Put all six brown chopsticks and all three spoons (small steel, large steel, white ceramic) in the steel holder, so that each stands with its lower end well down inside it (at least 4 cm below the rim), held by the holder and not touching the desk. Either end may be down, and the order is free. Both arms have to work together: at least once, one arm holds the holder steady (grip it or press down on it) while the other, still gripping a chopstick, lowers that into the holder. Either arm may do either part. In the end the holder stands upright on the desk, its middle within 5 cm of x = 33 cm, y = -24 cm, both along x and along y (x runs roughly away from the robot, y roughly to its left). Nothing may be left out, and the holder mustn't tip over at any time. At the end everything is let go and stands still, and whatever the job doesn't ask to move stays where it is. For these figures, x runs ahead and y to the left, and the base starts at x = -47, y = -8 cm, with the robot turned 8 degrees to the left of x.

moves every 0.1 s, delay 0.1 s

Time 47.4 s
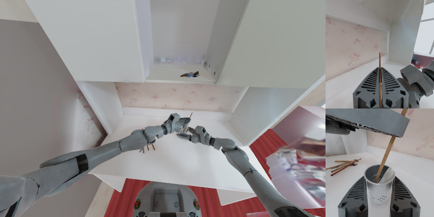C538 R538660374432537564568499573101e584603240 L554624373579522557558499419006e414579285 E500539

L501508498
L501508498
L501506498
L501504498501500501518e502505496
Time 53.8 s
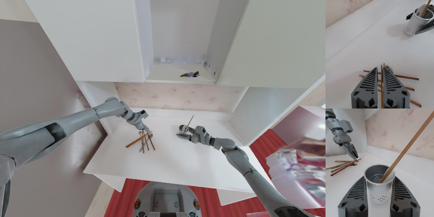C538 R538660374432537564568499573101e584603240 L470661377534590526558501418018e399551293 E500539

L502505501
L502507501
L501505501
L501505501
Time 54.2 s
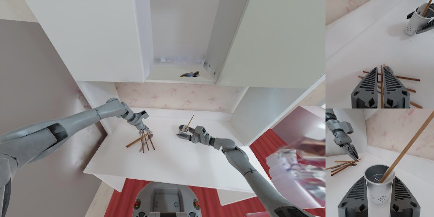C538 R538660374432537564568499573101e584603240 L471663377534590526558501418018e400551293 E500539

L502505502
L502506501
L502506502
L502507502
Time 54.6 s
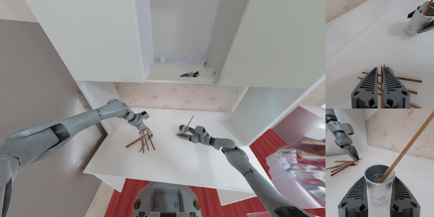C538 R538660374432537564568499573101e584603240 L472665378534590526558501418018e401552294 E500539

L502505501
L502505501
L501506502
L501506502
